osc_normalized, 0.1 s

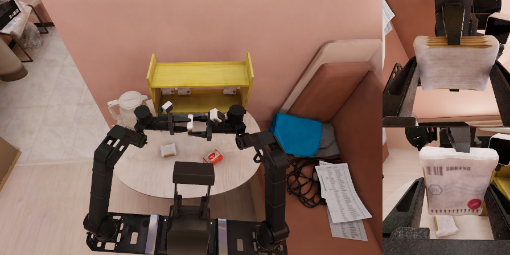R 357 -12 241, 2 100 -2, 100 -2 9, 62. L 356 -1 245, -2 -100 1, -12 1 99, 74. Camera -182 -47 1010, 57 4 -82, 4 -100 -2

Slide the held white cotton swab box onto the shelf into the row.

[-0.004, 0.001, 0.001, -0.001, 0.002, 0.011, 0.57, 0.000, 0.000, 0.000, 0.000, 0.000, 0.000, 0.35]
